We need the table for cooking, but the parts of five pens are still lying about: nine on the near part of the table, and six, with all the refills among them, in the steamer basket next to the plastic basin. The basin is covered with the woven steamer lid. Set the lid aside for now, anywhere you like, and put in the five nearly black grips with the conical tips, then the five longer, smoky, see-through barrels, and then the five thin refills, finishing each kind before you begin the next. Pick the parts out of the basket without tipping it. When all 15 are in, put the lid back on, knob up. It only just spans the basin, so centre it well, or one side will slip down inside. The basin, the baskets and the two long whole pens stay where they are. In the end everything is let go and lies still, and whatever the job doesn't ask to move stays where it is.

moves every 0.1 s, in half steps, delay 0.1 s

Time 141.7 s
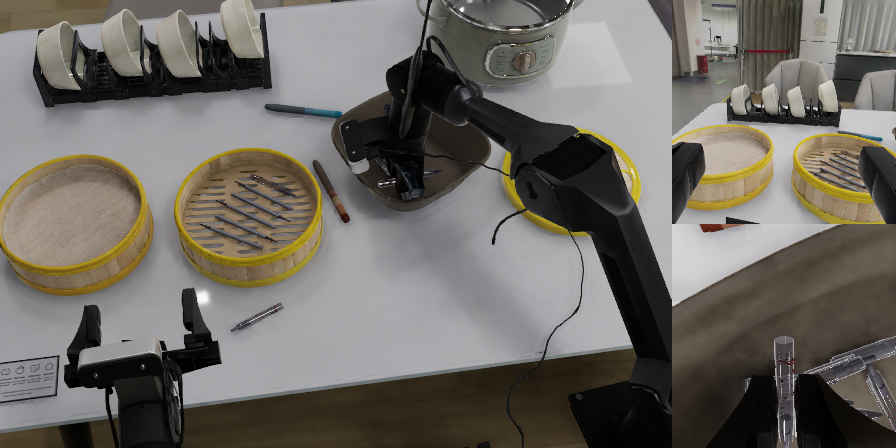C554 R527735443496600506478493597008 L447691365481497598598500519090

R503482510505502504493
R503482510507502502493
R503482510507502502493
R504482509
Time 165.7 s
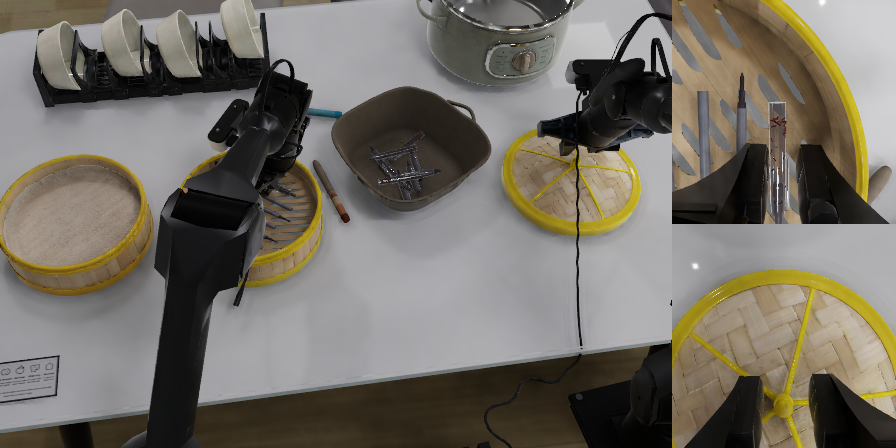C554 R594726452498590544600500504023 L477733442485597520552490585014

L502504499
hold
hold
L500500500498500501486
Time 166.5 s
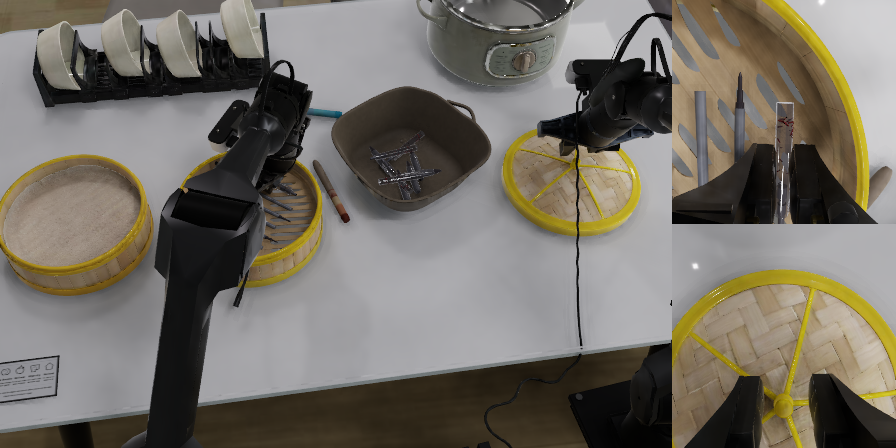C554 R594726452498590544600500504023 L477733442485597520552490585006

hold
hold
hold
hold
L500490497502500499494
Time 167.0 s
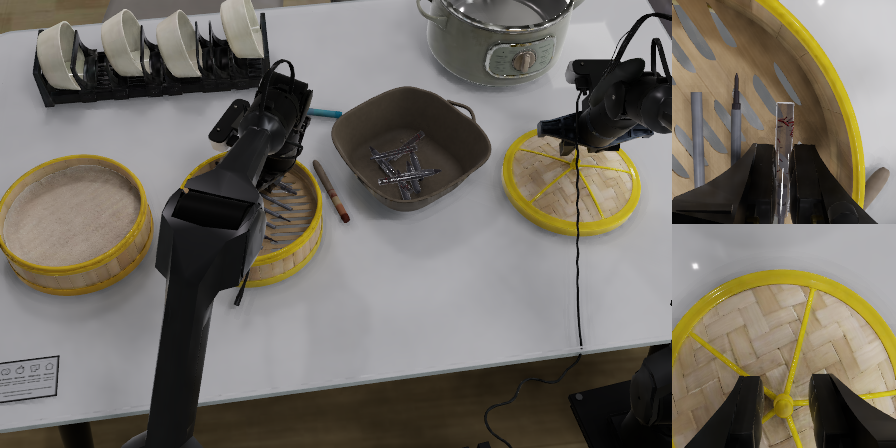C554 R594726452498590544600500504023 L477733443485597521552490585006

L500480497504500499494
L499468498506500498494
L500454500509500498494
L501446502510516497494
L500446500512534499495
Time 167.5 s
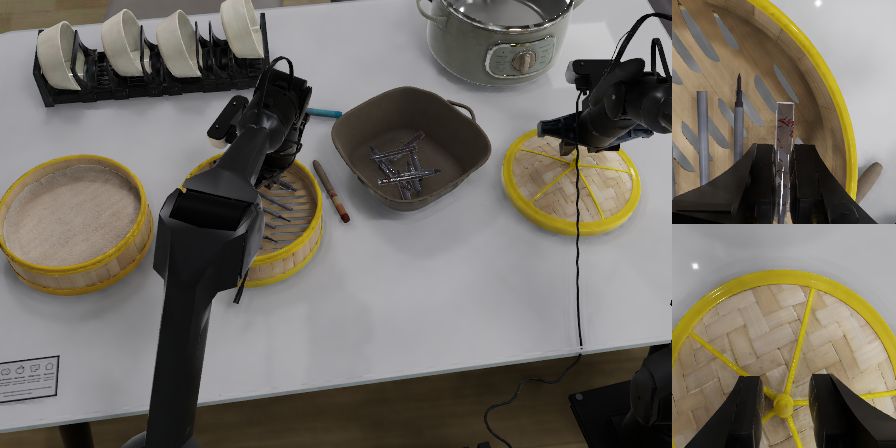C554 R594726452498590544600500504023 L477730442485596522552488585006

L502434499511546502494
L503422508514550499494
L514408515517550500494
L522400516520550500494
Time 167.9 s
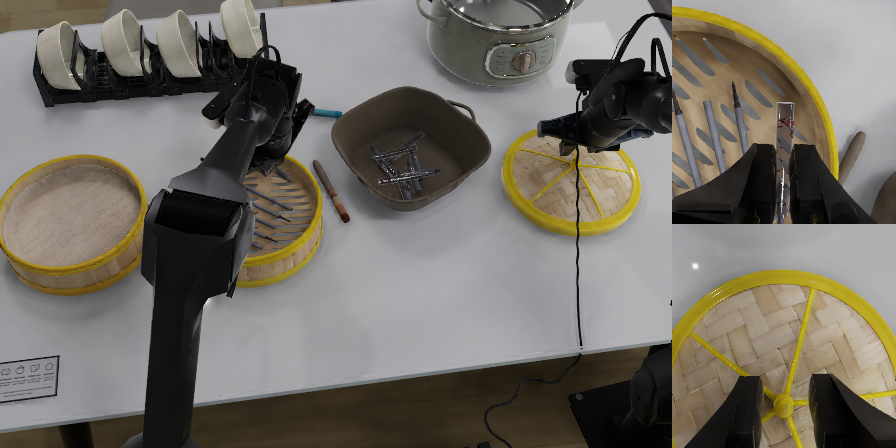C554 R594726452498590544600500504023 L478721442491596528570486570006

L538404524521550502495
L552410529523550500495
L568428534524548502495
L582444536524550502495
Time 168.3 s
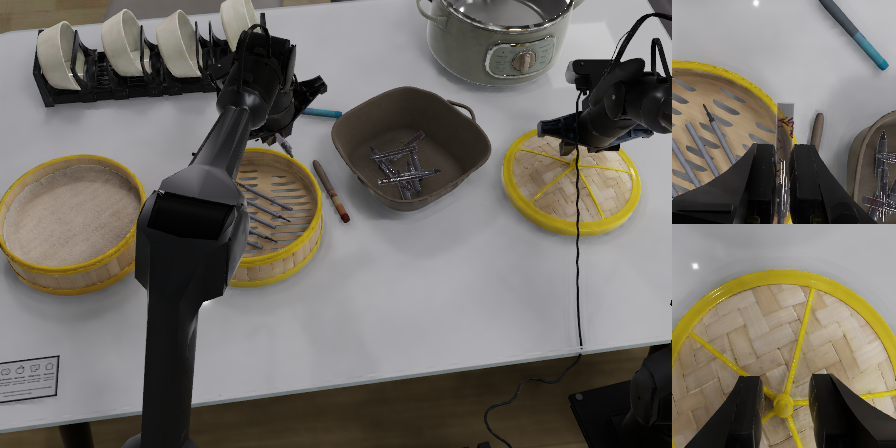C554 R594726452498590544600500504023 L481708445499593537586482548006

L593468537524550505495
L596482541524550505495
L595490543526548505495
L597488549531548504495
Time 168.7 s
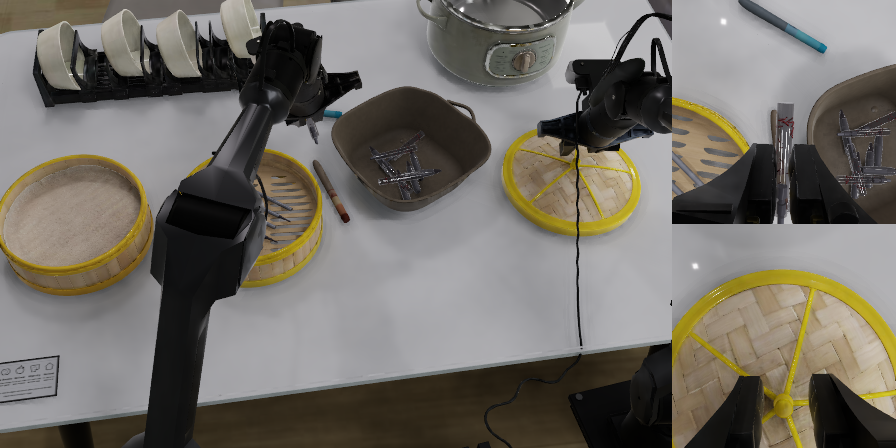C554 R594726452498590544600500504023 L493706450506590543596483522006

L599484551534548505495
L601480551536546505495
L574474539530532500495
L569474535532530499495
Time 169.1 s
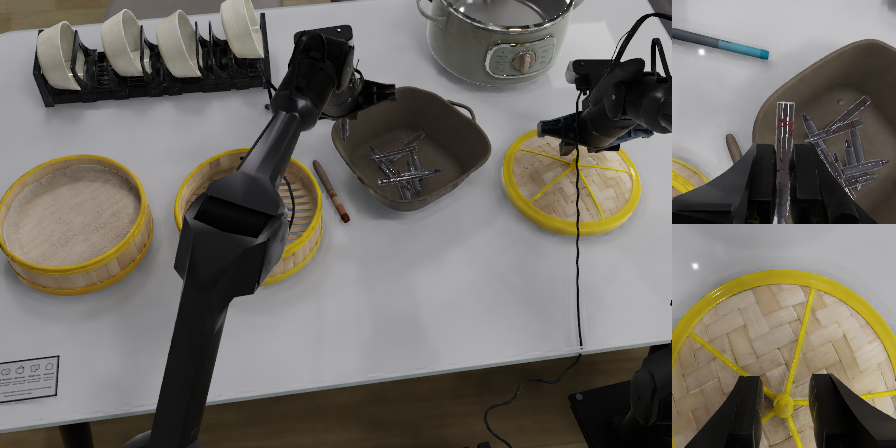C554 R594726452498590544600500504023 L506710455512586549599488496006

L563472537532528499495
L563468537533528498495
L560470533532528499495
L554468529529526498495
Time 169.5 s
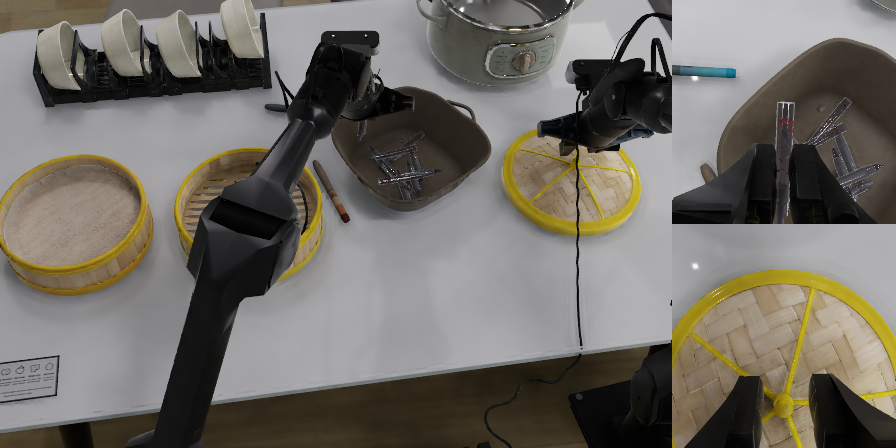C554 R594726452498590544600500504023 L513713459516583553598493481006

L549466528529524498495
L544464525528520497495
L540458523525516494495
L534462519524518495495
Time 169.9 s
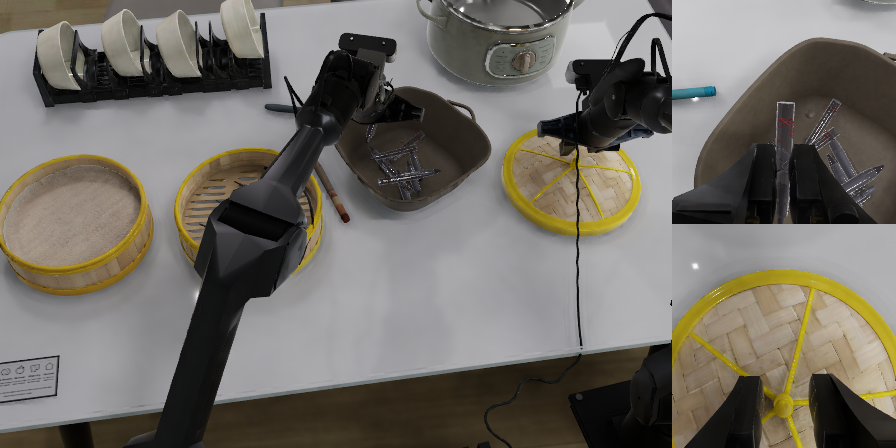C554 R594726452498590544600500504023 L517715461520581556595498469006

L532468516522522499495
L530470517522524503495
L528470517521524502495
L528464517520516497495
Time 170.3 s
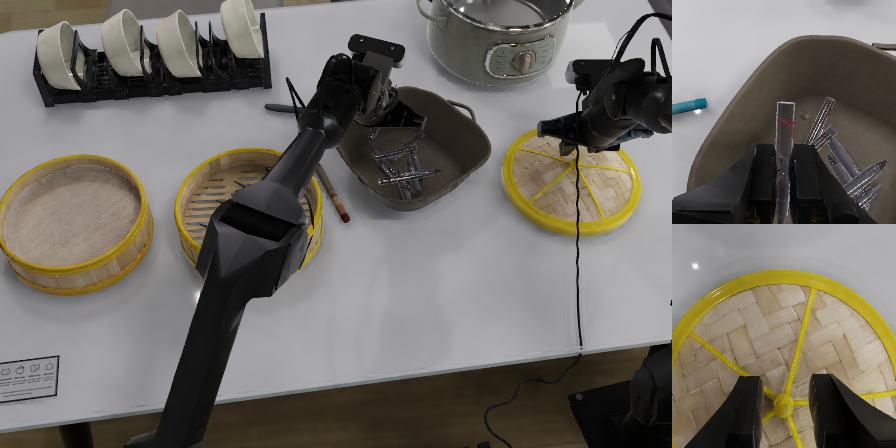C554 R594726452498590544600500504023 L519717461522580556591504459006

L525456516518510491495
L522452516517504490495
L522450516516502488495
L520450517516502488495
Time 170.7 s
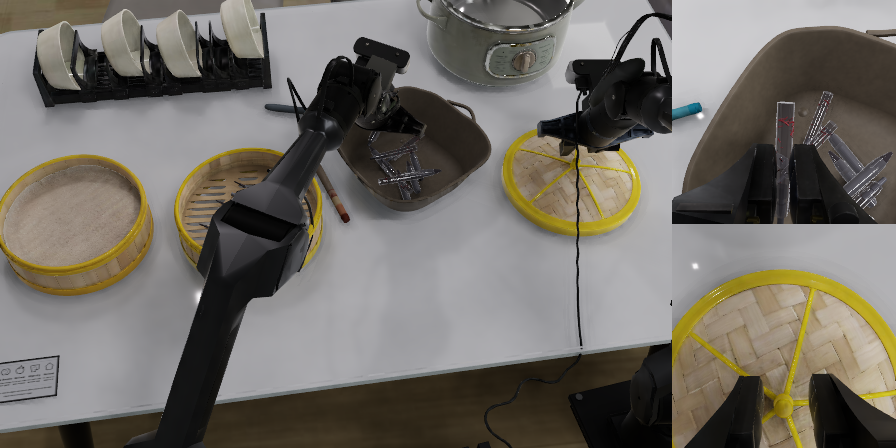C554 R594726452498590544600500504023 L519719461523580555589506454006

L522450516516502488495
L518454514516502491495
L513464510512500493495
L509472506509500496495
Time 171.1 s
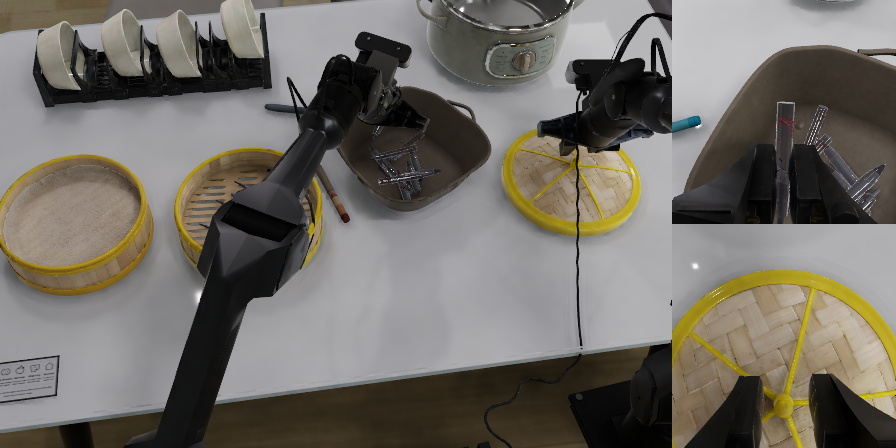C554 R594726452498590544600500504023 L521716463525577558589506454006

L506482501
L502494499
hold
L499508498
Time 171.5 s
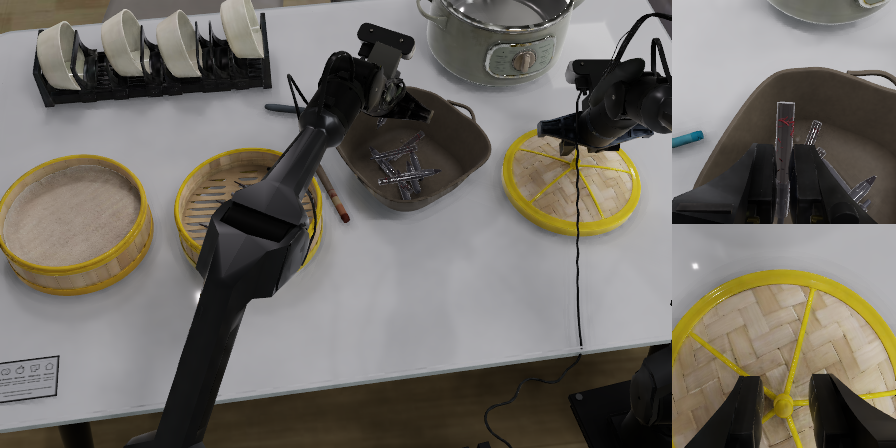C554 R594726452498590544600500504023 L522712464527574561589506454006

L499508498
L500504500
L498504501
hold
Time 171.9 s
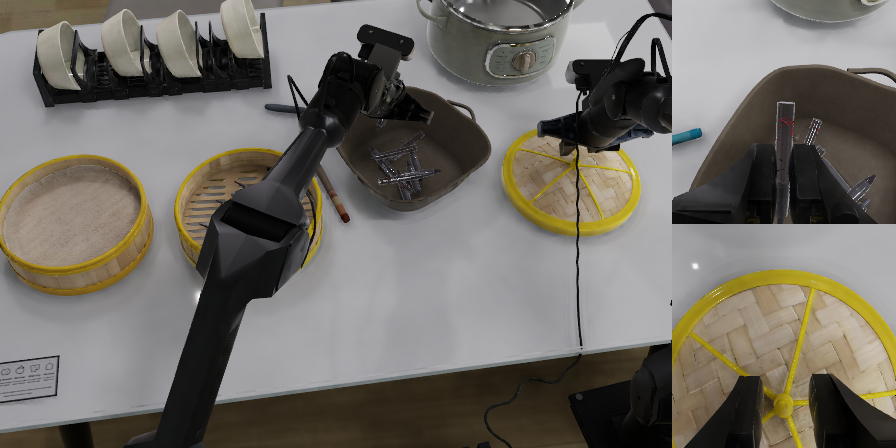C554 R594726452498590544600500504023 L522712463527575561589505454006

hold
L500516500498500501495
L498530501496500501495
L498552501492500503495
L497564500492500503495
L497566500492500503495
L499546498
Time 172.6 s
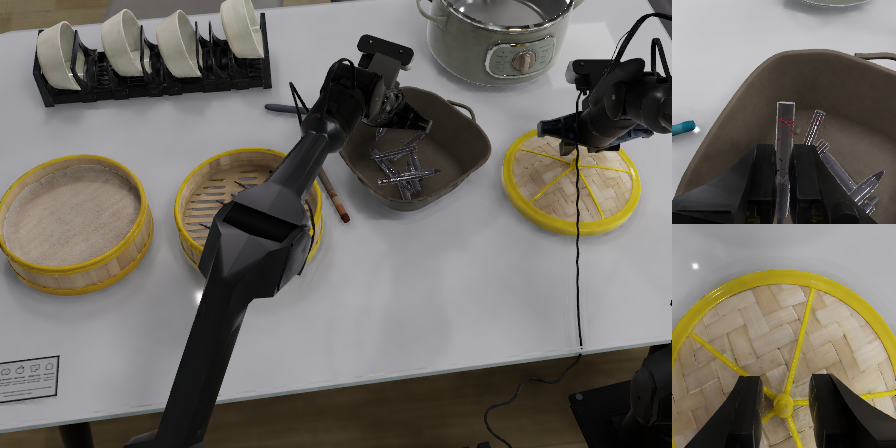C554 R594726452498590544600500504023 L522719463526577559589505454006

L500536500
L500530500497502502495
L500530500
L499530498495502504495
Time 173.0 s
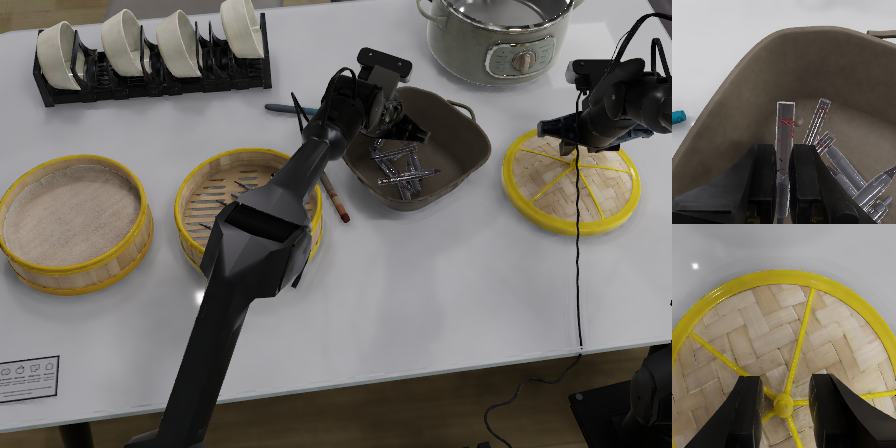C554 R594726452498590544600500504023 L522724463525578558589505454006

L500526500
L500520500
L500518500496500501495
L500516500
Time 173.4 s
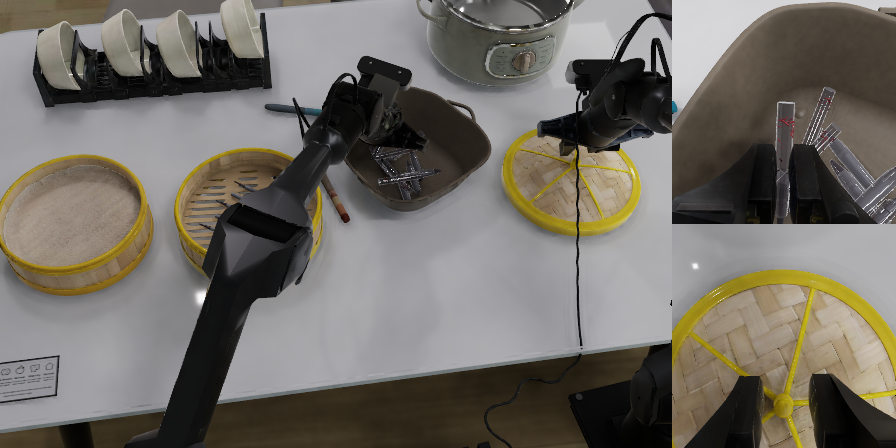C554 R594726452498590544600500504023 L522728463525579556589505454006

L500516500496500501495
L500512497
L500508497
L499506496496500501518
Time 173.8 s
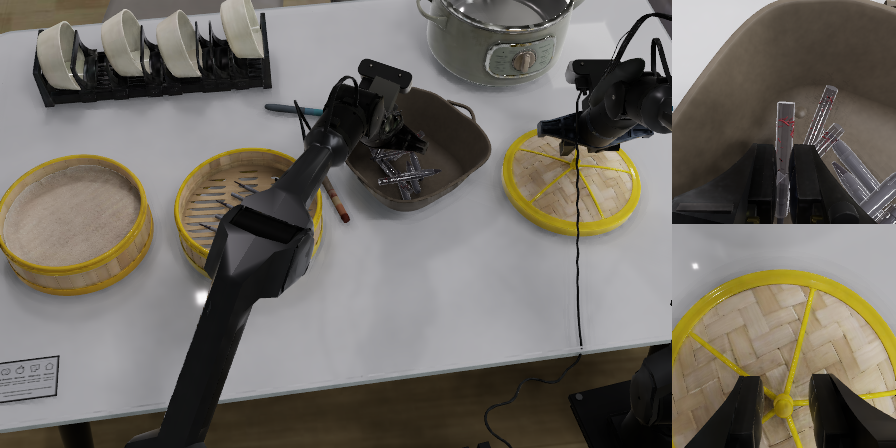C554 R594726452498590544600500504023 L522730463524579556589505454006

L499504496496500501518
L499504496497500502513
L499504496
L499504496
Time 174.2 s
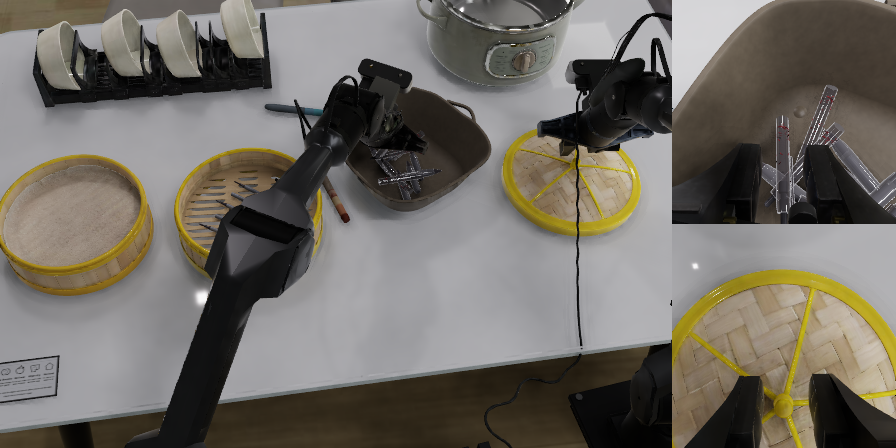C554 R594726452498590544600500504023 L522730463524580555589505454023

hold
hold
hold
hold
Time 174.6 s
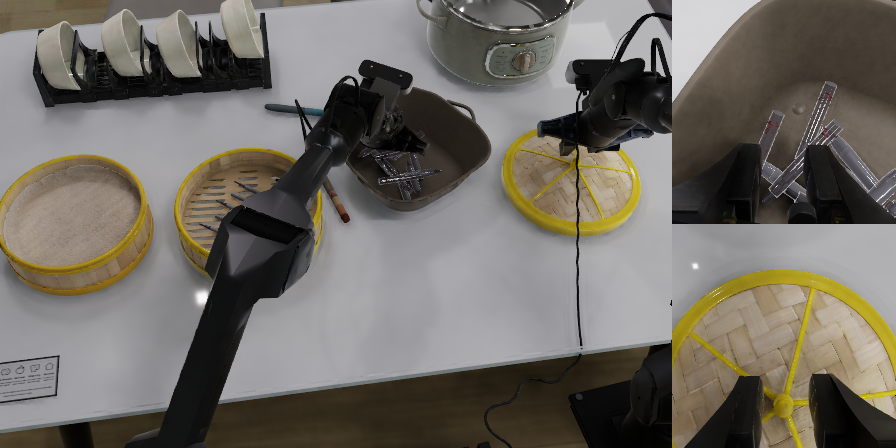C554 R594726452498590544600500504023 L522730463524580554589505454023

hold
hold
hold
hold
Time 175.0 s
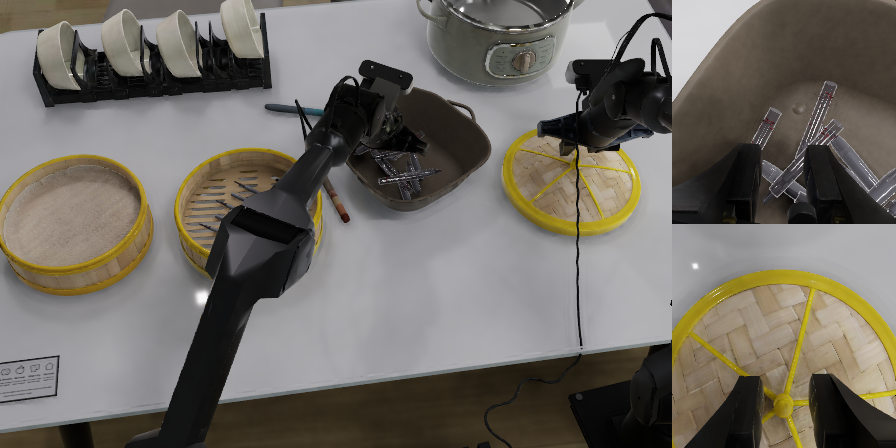C554 R594726452498590544600500504023 L522730463524580554589505454023

L498482501499496496500
L497466500500492493500
L485442494495480486500
L474420489491468482500
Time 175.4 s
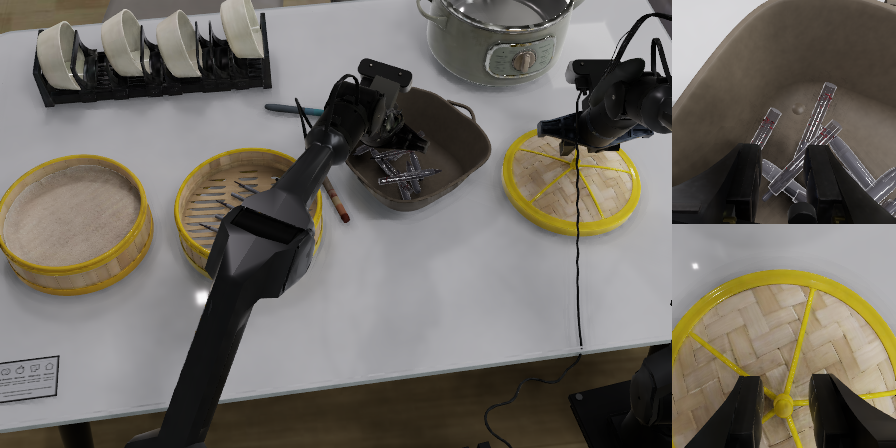C554 R594726452498590544600500504023 L522729462524581554590503456023

L456416481486462481500
L441424475481460482500
L426448471478460487500
L415474467473458488500
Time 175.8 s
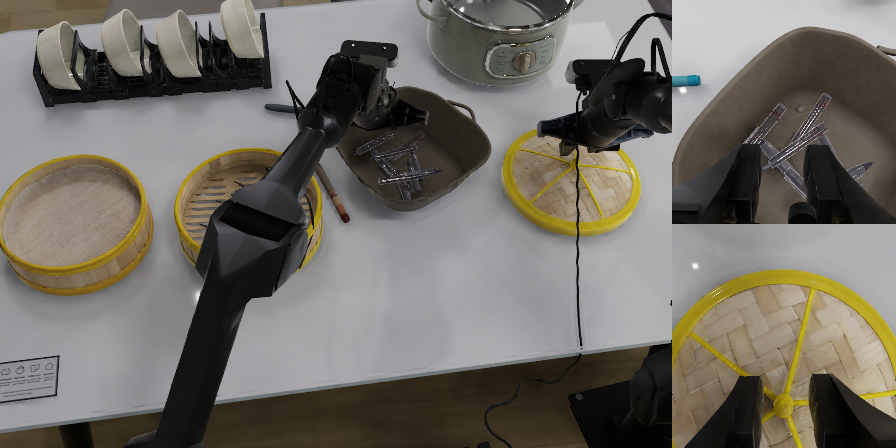C554 R594726452498590544600500504023 L518716459521583552596491474023

L414496462470458490500
L416506458471456492500
L419510459473456490500
L420514457473456490500
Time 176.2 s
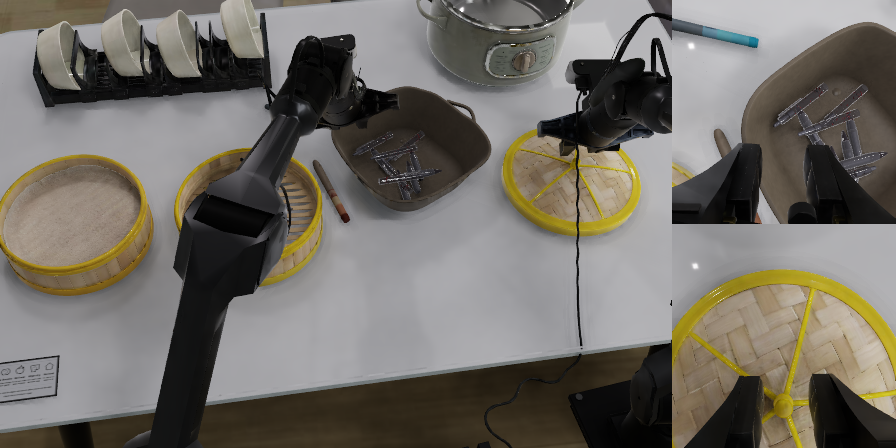C554 R594726452498590544600500504023 L505713453515588545599484499023

L419516459474456492500
L418520457475454494500
L419524456474454495500
L418530454474454495500
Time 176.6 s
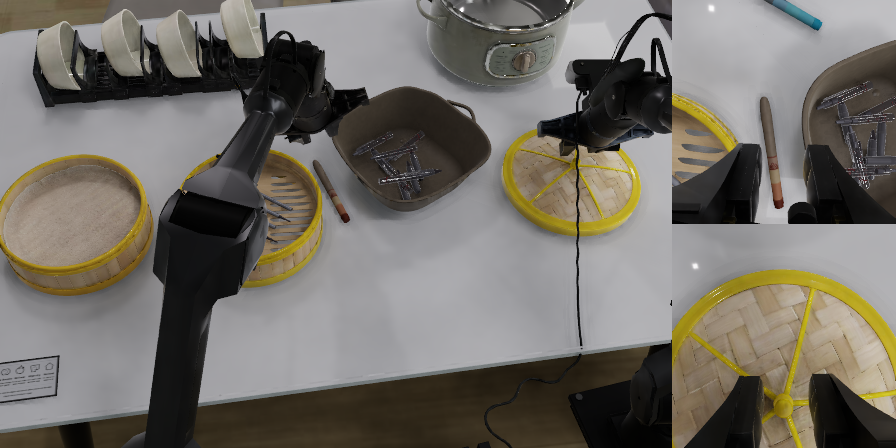C554 R594726452498590544600500504023 L494713447509592538595480525023

L421540455475454496500
L424548455476454498500
L444542465480466500500
L454546472483468500500
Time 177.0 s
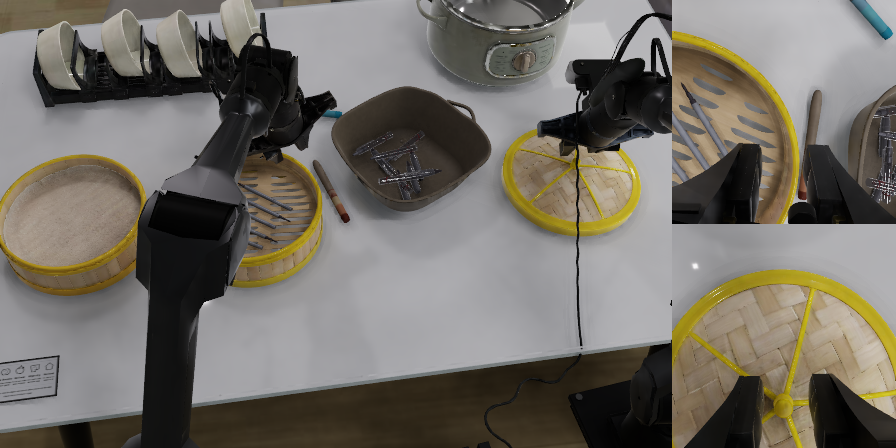C554 R594726452498590544600500504023 L484716442504595531585481549023

L460550477483470500500
L463552478483470500500
L467552480484470502500
L471554482484472502500
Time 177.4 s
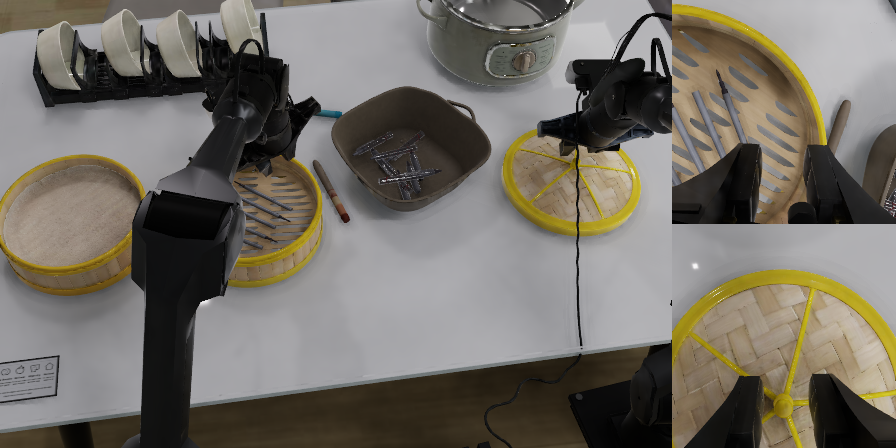C554 R594726452498590544600500504023 L480719439501596527576482563023

L475554484484474502500
L478554484484478502500
L480550483485484504500
L480548483484478505500
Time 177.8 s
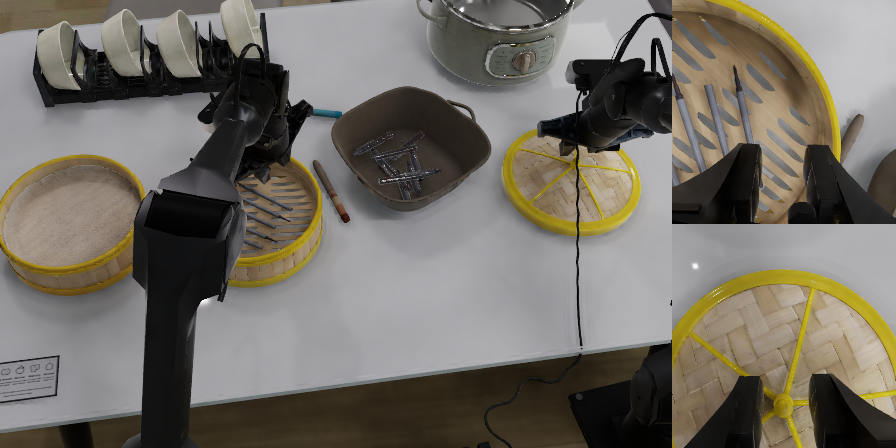C554 R594726452498590544600500504023 L479722439498597525567483572023

L481548484481474504500
L482550483481468504500
L483542480481478504500
L484534479484488505500
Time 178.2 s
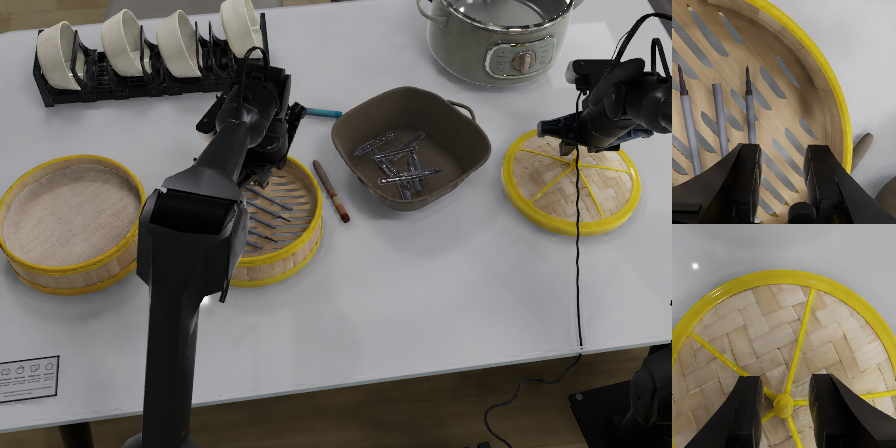C554 R594726452498590544600500504023 L477725439495597522556484581023

L487528480486496505500
L487526480486498505500
L487526480486498505500
L487526480486498505500
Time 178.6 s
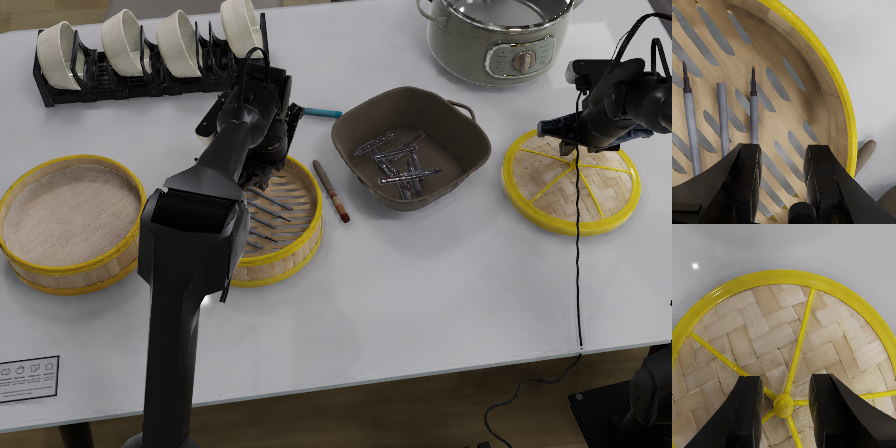C554 R594726452498590544600500504023 L477726439495598521554485583023

L490522483488498504500
L492516486492500503500
L494510492
L496506495
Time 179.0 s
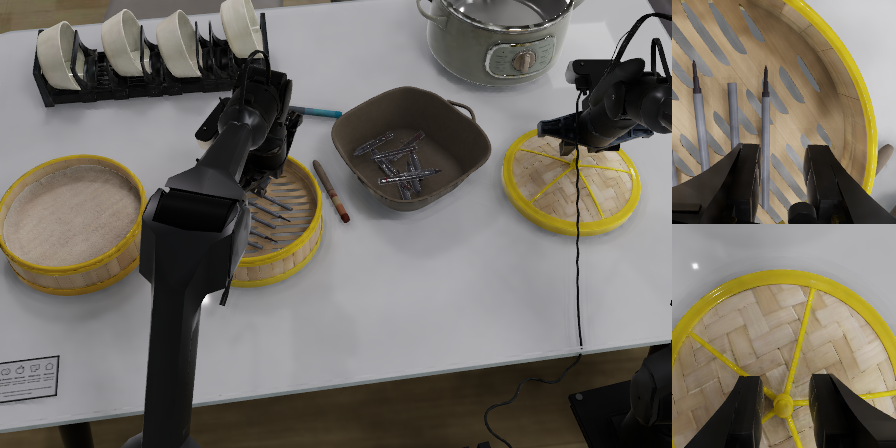C554 R594726452498590544600500504023 L476728438493598517554489584023

L498502497
hold
hold
hold
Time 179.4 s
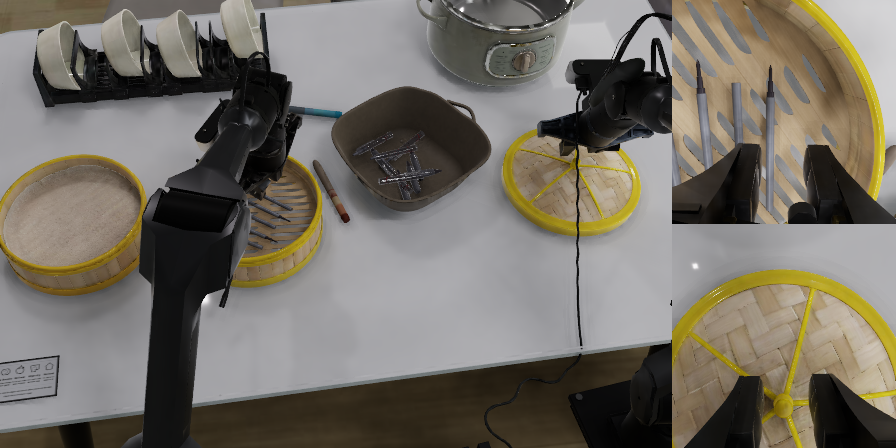C554 R594726452498590544600500504023 L476729437493598517554490584023

hold
hold
L502504496497500500488
L502508493496500501488
L504512495496500501493
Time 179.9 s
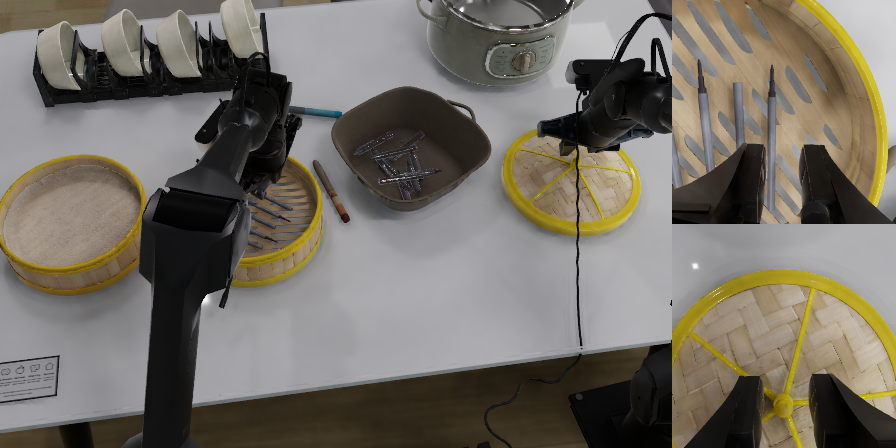C554 R594726452498590544600500504023 L476729437492598516554490584015

L502514496
L503518498
L502520499496500501500
L503520500
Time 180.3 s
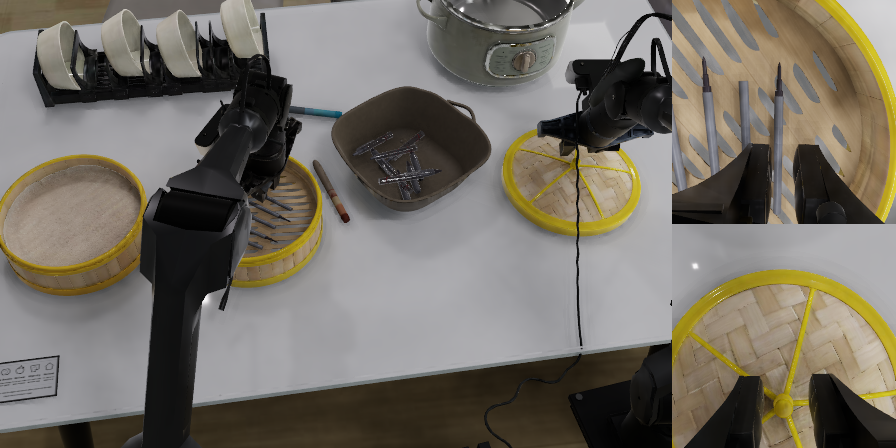C554 R594726452498590544600500504023 L476731436492599514554492584011

L503518500
L504514505498500501500
L505514504
L504512502
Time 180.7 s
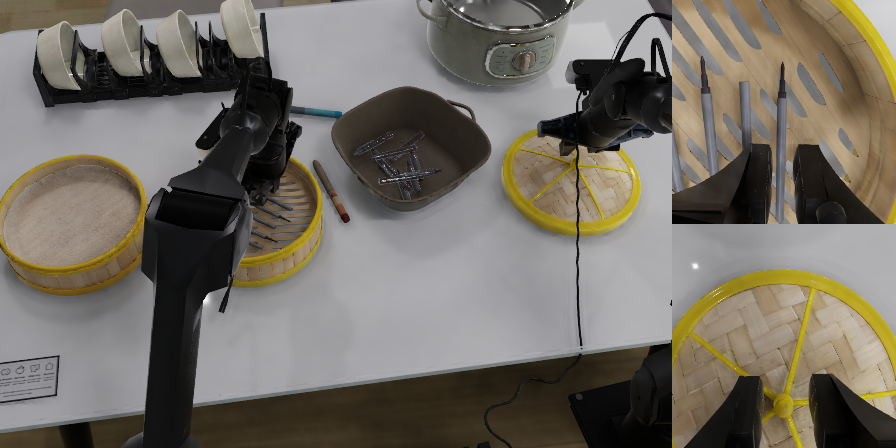C554 R594726452498590544600500504023 L475733436492599513554494584011

L504510499
L506504501
L506504501
L506504501
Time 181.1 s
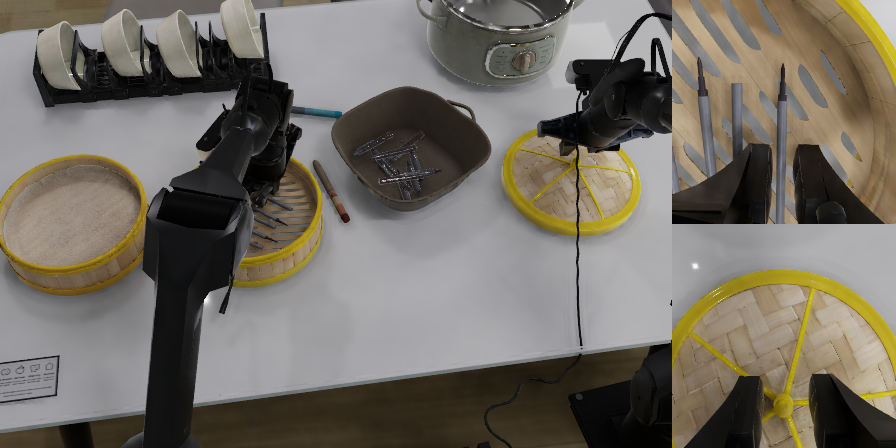C554 R594726452498590544600500504023 L475734436491599512554494584011

L504504502
L504504502
L503504500
L502504499
hold
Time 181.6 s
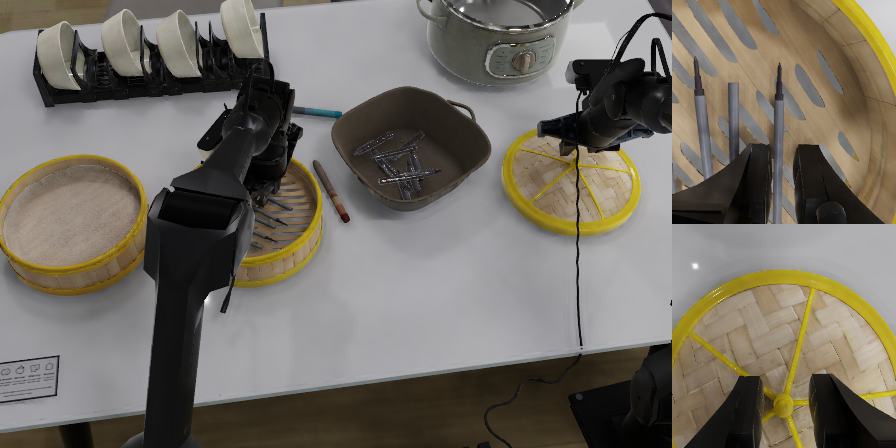C554 R594726452498590544600500504023 L476734436491599513554494584011

hold
hold
L502502499499500498489
L502502499499500498489
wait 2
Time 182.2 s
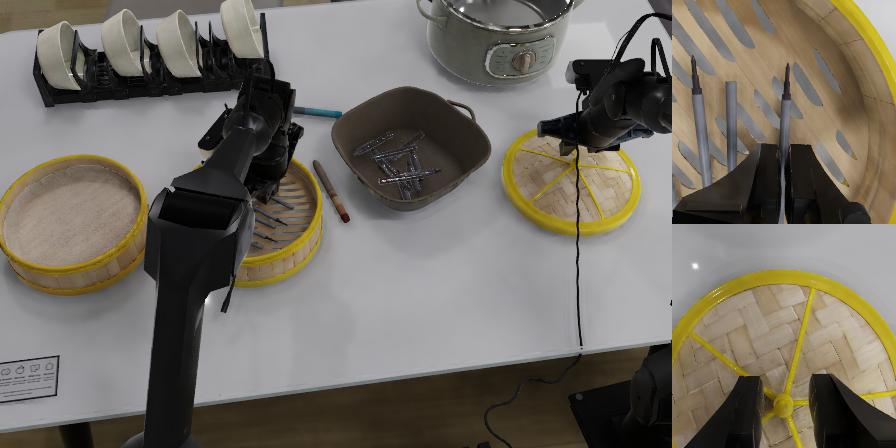C554 R594726452498590544600500504023 L476734436491599513554494584002

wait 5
L499492498502500499499
L499482498504500499499
L499470498506500498499
L500456500509500498499
L501440504515514496499
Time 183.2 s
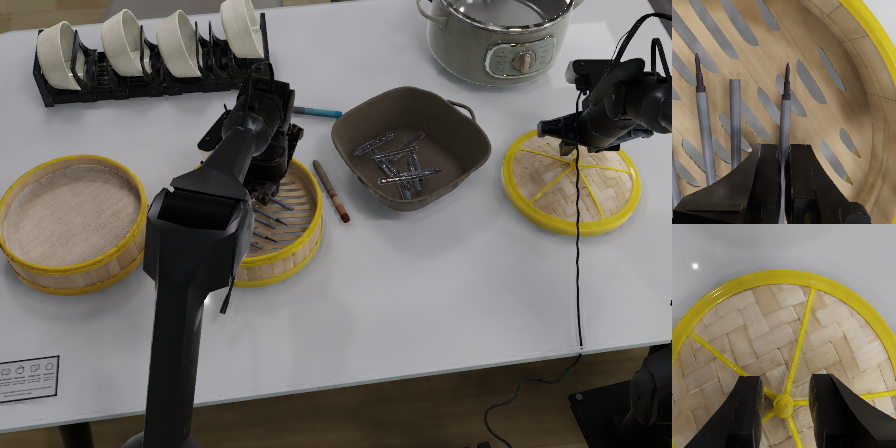C554 R594726452498590544600500504023 L476733436492599512554494584002

L500426507519528496499
L504400512525540496499
L505382516528544497499
L519374526532544496499
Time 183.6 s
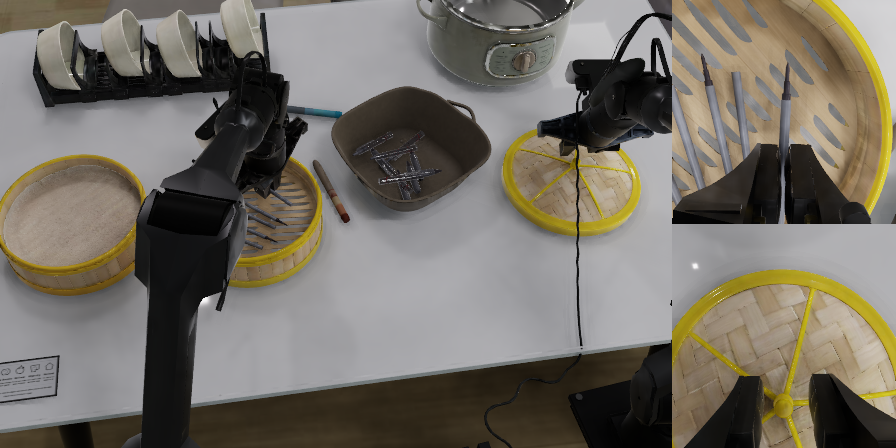C554 R594726452498590544600500504023 L477725434496598517566490575002

L534372529533542498499
L554390535533540498499
L568406537532538499499
L564428532526532498499
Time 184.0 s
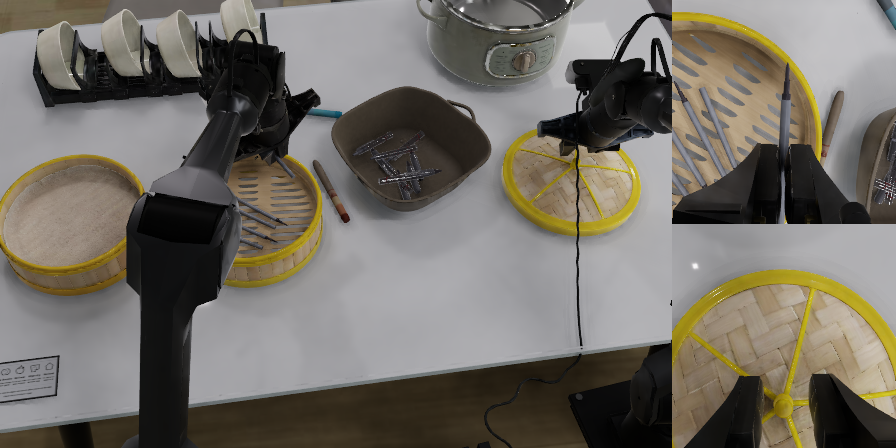C554 R594726452498590544600500504023 L481711438503596529581481556002

L574446535524532499499
L579462538524532499499
L573470537523528500499
L580470540526530501499
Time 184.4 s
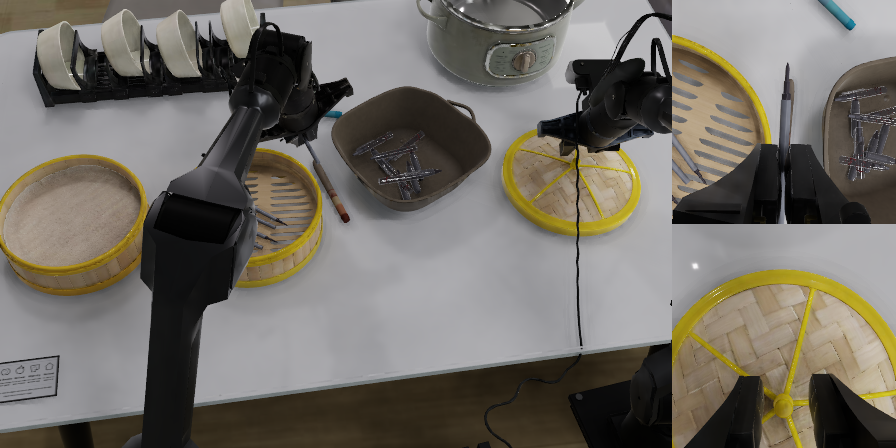C554 R594726452498590544600500504023 L492708442508594534589479539002

L585468546529532498499
L578466544529530498499
L580466547532530499499
L580464547533530498499
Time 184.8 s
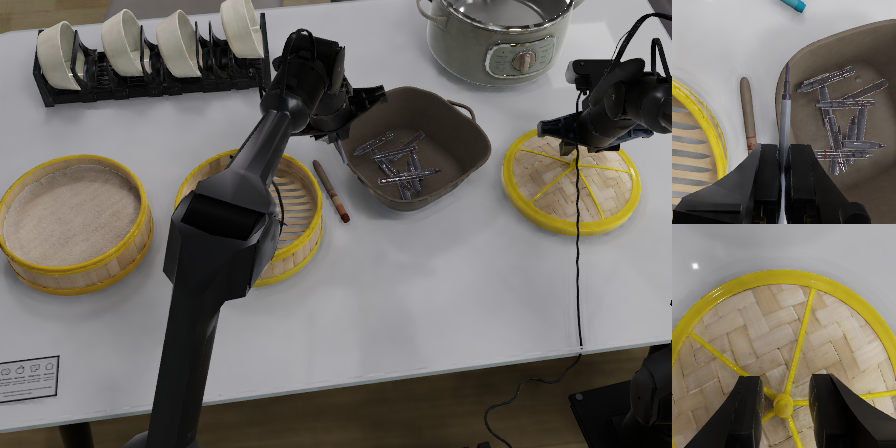C554 R594726452498590544600500504023 L503711446512592537595479523002

L580462547533528498499
L570462543533528498499
L559460538533524498499
L548456534533522498499
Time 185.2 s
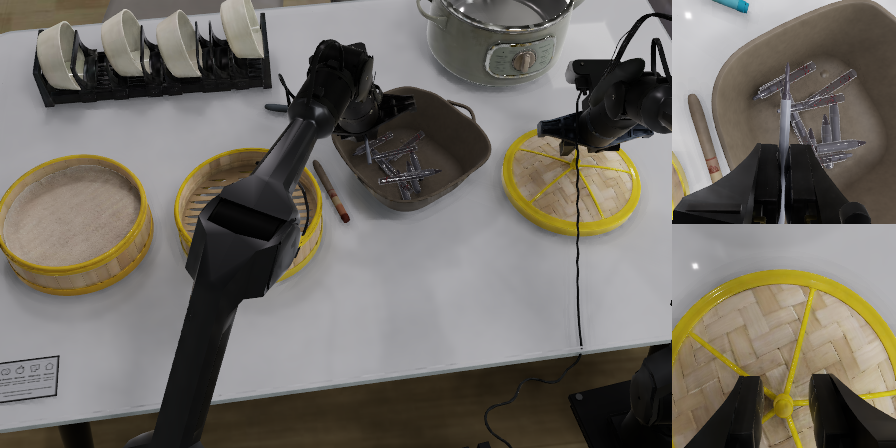C554 R594726452498590544600500504023 L513715450516590540598480506002

L542452533532518496499
L537448532529514496499
L529444528525510494499
L525444526525512494499
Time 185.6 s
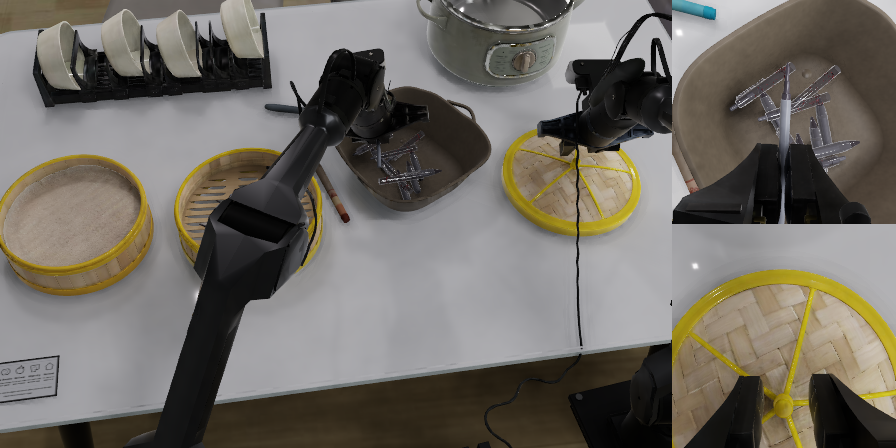C554 R594726452498590544600500504023 L518718451518589542598482496002

L522446526525514496499
L522448526526516498499
L524452525526518498499
L524448525525516496499
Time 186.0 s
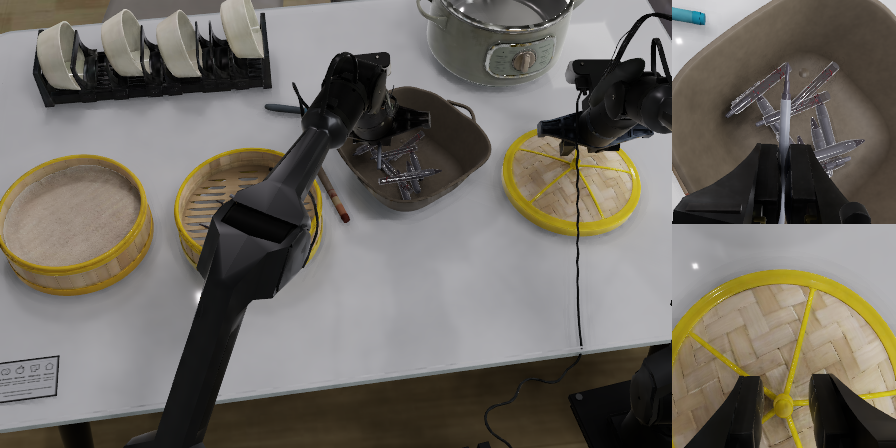C554 R594726452498590544600500504023 L519720452518589542598485489002

L521444522522510493499
L520442520521506492499
L520438520520502490499
L520436520522502489499
